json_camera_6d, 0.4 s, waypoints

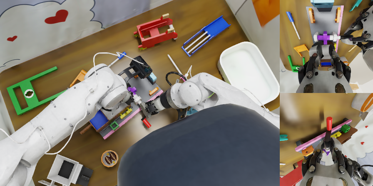R 22 60 959, -59 30 75, -65 37 -66, 19. L -46 2 924, 18 8 98, 63 75 -18, 19. Camera 1030, 0 -21 -98
{"right": {"position": [0.022, 0.060, 0.959], "rotation": [0.477, 0.878, 0.021, -0.655, 0.371, -0.658], "gripper": 0.019}, "left": {"position": [-0.046, 0.002, 0.924], "rotation": [0.752, -0.653, -0.088, 0.634, 0.753, -0.176], "gripper": 0.019}}

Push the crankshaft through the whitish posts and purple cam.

{"right": {"position": [0.019, 0.055, 0.960], "rotation": [0.473, 0.881, 0.021, -0.658, 0.369, -0.657], "gripper": 0.000}, "left": {"position": [-0.046, 0.001, 0.924], "rotation": [0.748, -0.658, -0.087, 0.639, 0.749, -0.175], "gripper": 0.018}}
